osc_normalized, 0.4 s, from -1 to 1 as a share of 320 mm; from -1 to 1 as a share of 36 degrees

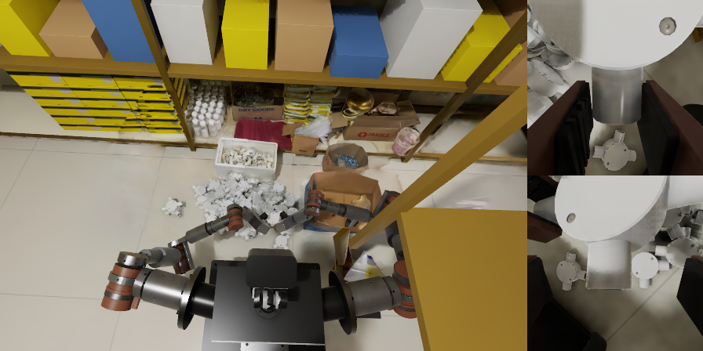R 341 -77 290, 9 38 -92, 58 -77 -26, 72. L 340 4 263, 3 -50 -87, -71 -62 33, 24. Camera -89 23 1607, 47 0 -88, 3 -100 2

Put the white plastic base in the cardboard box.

[0.000, 0.000, 0.000, 0.000, 0.000, 0.000, -1.00, 0.002, -0.013, 0.020, 0.012, 0.008, 0.023, 1.00]
